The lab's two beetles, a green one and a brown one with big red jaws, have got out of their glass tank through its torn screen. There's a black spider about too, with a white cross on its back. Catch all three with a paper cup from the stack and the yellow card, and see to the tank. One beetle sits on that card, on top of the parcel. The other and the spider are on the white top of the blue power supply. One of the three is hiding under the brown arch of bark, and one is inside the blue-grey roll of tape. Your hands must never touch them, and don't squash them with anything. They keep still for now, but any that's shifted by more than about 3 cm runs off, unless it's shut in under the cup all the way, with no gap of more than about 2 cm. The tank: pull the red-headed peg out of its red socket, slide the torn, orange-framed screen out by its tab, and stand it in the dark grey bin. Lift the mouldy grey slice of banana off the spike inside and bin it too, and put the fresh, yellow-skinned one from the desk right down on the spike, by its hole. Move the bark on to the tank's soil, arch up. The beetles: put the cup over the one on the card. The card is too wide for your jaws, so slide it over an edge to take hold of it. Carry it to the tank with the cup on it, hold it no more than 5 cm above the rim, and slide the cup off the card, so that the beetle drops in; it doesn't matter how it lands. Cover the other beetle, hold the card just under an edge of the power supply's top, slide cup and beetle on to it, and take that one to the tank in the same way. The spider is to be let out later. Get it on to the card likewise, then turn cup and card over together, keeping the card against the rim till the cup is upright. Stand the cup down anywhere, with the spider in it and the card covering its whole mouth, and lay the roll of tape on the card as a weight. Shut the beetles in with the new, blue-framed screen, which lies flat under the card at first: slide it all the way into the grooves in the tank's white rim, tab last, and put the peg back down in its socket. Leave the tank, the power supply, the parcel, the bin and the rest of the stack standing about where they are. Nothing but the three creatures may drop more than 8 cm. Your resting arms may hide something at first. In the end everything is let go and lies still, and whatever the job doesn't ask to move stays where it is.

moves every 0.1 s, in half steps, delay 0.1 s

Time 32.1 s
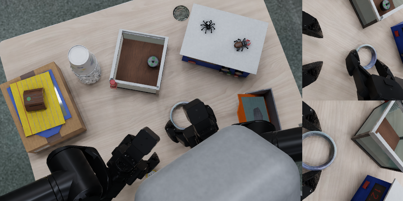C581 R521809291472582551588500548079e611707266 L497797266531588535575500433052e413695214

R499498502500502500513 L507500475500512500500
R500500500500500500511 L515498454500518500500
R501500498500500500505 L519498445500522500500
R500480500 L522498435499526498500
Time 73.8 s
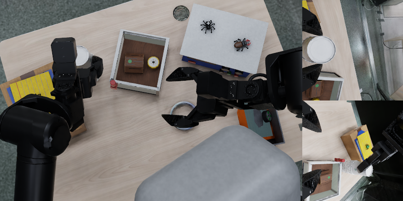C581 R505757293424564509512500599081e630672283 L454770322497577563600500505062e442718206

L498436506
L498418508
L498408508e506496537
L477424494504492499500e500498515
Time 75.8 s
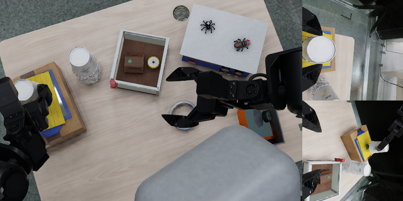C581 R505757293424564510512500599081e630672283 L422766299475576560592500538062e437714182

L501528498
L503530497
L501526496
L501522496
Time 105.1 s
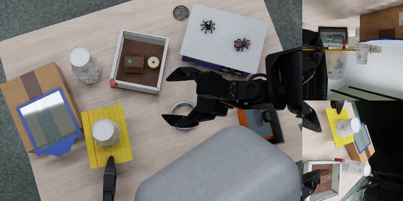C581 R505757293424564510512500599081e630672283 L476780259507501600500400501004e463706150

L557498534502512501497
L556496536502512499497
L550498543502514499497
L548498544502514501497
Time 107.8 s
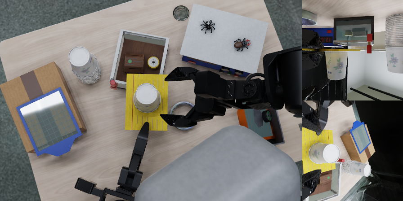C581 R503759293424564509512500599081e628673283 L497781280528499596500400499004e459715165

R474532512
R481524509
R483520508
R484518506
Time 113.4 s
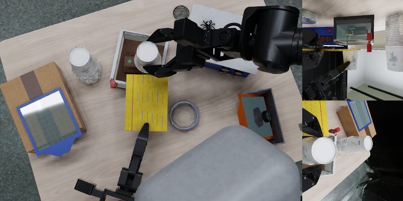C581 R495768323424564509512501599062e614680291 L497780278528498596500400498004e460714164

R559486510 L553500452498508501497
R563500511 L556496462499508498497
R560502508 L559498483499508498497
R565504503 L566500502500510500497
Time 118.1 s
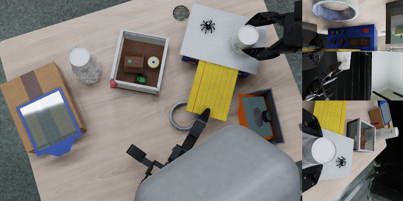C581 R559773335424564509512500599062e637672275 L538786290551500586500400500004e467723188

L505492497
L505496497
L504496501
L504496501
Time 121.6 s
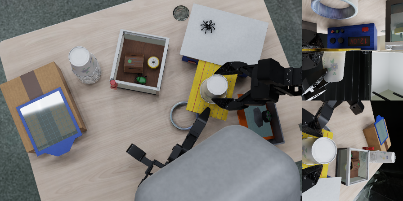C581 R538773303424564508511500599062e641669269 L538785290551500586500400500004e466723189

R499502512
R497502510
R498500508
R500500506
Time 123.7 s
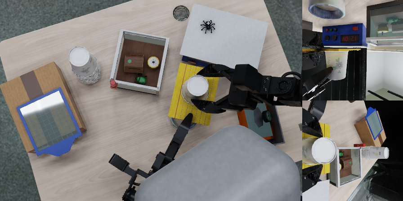C581 R524770302426565518524500597062e638673272 L524781286546500589500400500004e457720180

R443494518499506502500 L452494522502488501497
R438500520500508500500 L444500524500486500497
R445498520500508500500 L450498524500488500497
R454498516500506500500 L457500519499490502497
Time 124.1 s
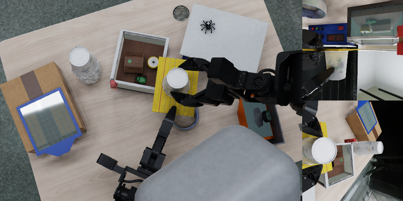C581 R512769307427564523530500596062e631679277 L514780291538499593500400499004e455720180

R458502516500506500500e474532505 L460502518499492502497
R461502514499506502500e474532503 L463502515500492500497
R470502510499506502500 L470502512500494500497
R480502505 L476504510499496502497
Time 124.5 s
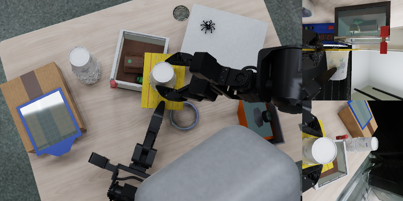C581 R504769310428564526534500594062e626684279 L507780294533499595499400499004e454719180

R482502503500502500500 L481504509499496502497
R484504504 L481504509
R487504503498502499500 L483504508499496502497
R487504503 L483504508
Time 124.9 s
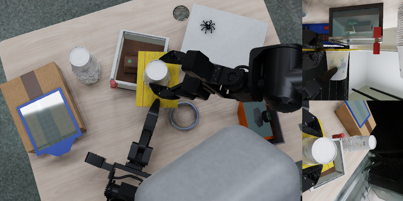C581 R500769312428564528536500593062e623687280 L504781296530499595500400500004e454719180

R487502503500502500500 L483504508500496500497
R487502503 L483504508
R491502502 L488504507
R496502499 L493502504
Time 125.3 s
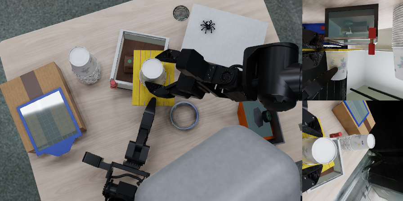C581 R498769313428564529537500593062e621688281 L502781297529499596499400499004e454719181

L495502503
R501502496 L496502501
L496502501
L496502501
L496502501
L498502501
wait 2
R499502518
R500500537
R503498559
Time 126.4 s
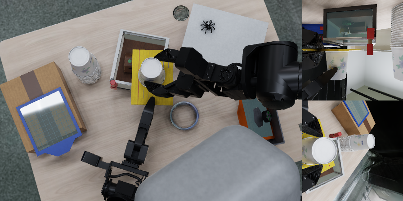C581 R497770314428564527536501593062e620688281 L501781297529500596500400500004e454719181

R504498569
R501496571
R502496569
R502496546
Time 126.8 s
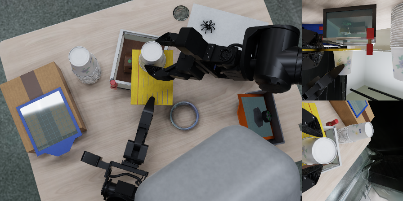C581 R498770325428564527536501593062e617688284 L501781297528500596500400500004e454720181

R501496540
R498496539
R500494544
R502494532
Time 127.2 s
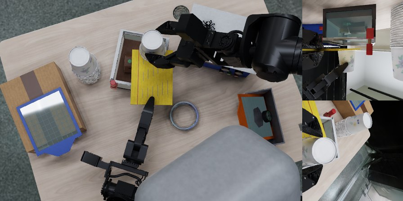C581 R498770332428564527536501593062e616687285 L501781297528500596500400500004e454720181

R501494527e494508498
R497496524e494508498
R498496522
R499496520
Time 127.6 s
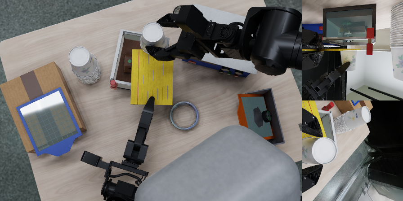C581 R498770336428564528536500593062e614688286 L501781297528499596500400499004e454720181

R500494523
R499494525
R499496520
R500496515
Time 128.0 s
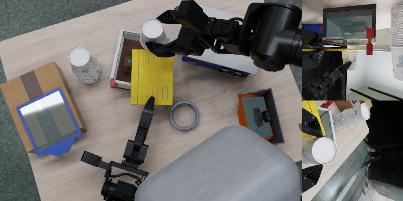C581 R498770339428564528536501593062e613688286 L501781297528499596500400499004e454720181

R500496508
R500494508
R500494508
R500496508
R498496506
R498496501
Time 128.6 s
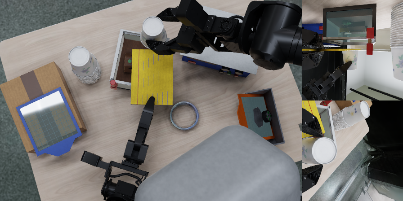C581 R498770340429564528537500593062e613688286 L501781297528499596500400499004e454719181

R498496501
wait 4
R501482498 L500502479
R504466499 L499502458
R530470510500496500500 L528500458498506501497
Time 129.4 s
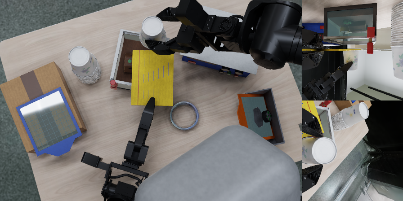C581 R498768340428564528536500593062e614687287 L501780295529499596499400499004e454719180

R556486515500492500500 L558496470498514501497
R558498516501492498500 L556490484500514500497
R562502515501492498500 L557506491500516500497
R569502515501488498500 L563516499500520500497
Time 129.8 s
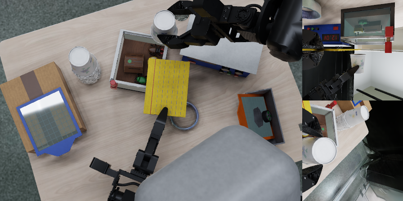C581 R506764342426563523530501595062e620682286 L511780290537500593500400500004e454719178

R578510519501490496500 L562518502500520500497
R574508518501490498500 L539524502499514502497
R577508515499488498500 L524530503499510502497
R576508517499490496500 L516532500499510502497
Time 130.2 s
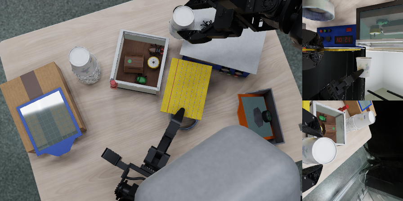C581 R519763344424563516521500598062e625679284 L522784290548500588500400500004e455720184

R570510517501492498500e515500483 L508518500
R561512513500492500500e510506486 L499508502
R556516513501494498500
R540512511
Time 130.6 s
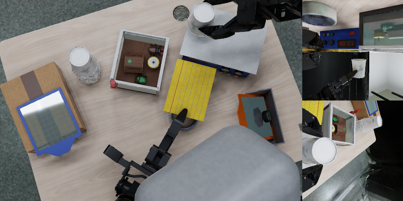C581 R532765347423563510513500599062e627678282 L523787290551500586501400500004e456721187

R521518506
R513526499
R507528496
R505526495
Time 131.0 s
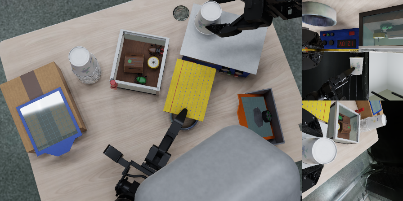C581 R535767348424564511513499599062e627679282 L523787290551500586501400500004e456721187

R505524495
R505518495
R505518495
R505518497
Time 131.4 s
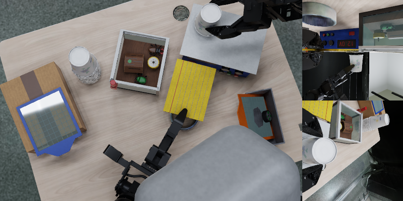C581 R535770348424564511513499599062e626681282 L523787290551500586501400500004e456721187

R504522495
R505516495
R504510495
R505508497
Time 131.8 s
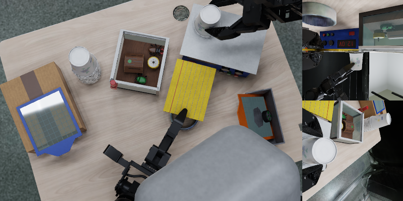C581 R535772348424564510513499599062e625682282 L523787290551500586501400500004e456721187

R505508497
R504506495
R504506495
R503504497
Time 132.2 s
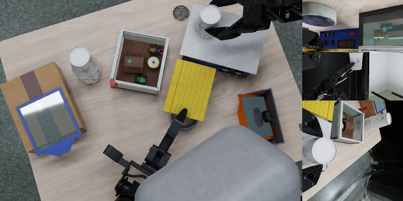C581 R535772348424564510513499599062e625682282 L523787290551500586501400500004e456721187

R502502499
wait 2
L502500509
L504500516
L503500513
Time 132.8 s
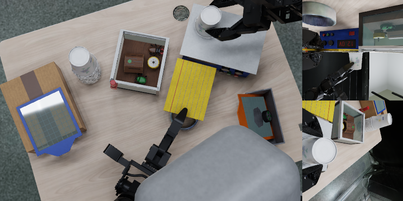C581 R535773348424564510513499599062e625682282 L523787291551500586501400500004e457721188

L503500511
L503502511
L504500516
L501496511
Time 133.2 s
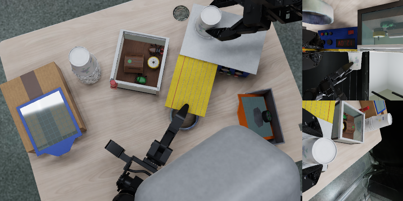C581 R535773348424564510513499599062e625682282 L524787293551500586501400500004e457722190

L499492504
L498492499
hold
hold
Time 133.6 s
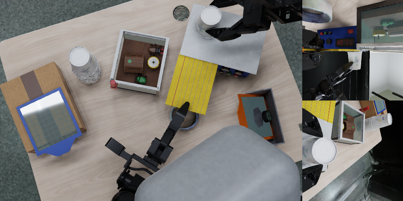C581 R535773348424564510513499599062e625682282 L525786294551500586501400500004e457722190

hold
R495500482
R490500462
R485502448
R486502446
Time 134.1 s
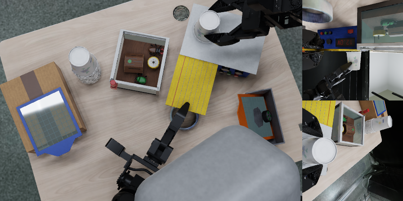C581 R534773343424564511513499599062e627681280 L525786294551500586501400500004e457722190

R485500442
R485500442
R485502442
R484502444
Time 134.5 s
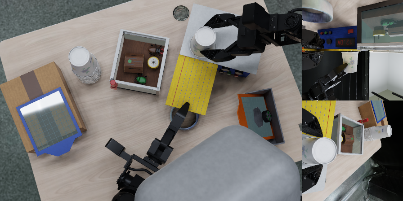C581 R531773332424564511513499599062e631679277 L525786294551500586501400500004e457722189

R485500442
R485502442
R487502442
R486500444
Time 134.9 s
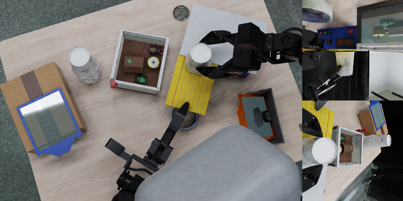C581 R528773320424564511513499599062e634678274 L524786294551500586501400500004e457722189

R486500444
R485500448
R491500464
R493500473
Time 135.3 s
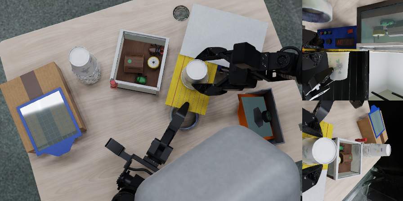C581 R525773311424564510513499599062e635677273 L524786294551500586501400500004e457722189

R494500478e505506489
R492500475e503508488
R492496483
R496496493
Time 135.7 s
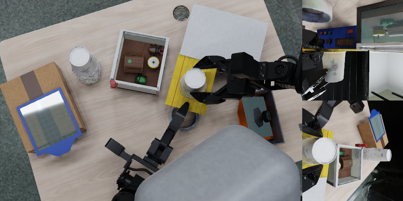C581 R524773306424564510513500599062e636678271 L524786294551500586501400500004e457722189

R500498506
R502498515
R502498517
R499500518
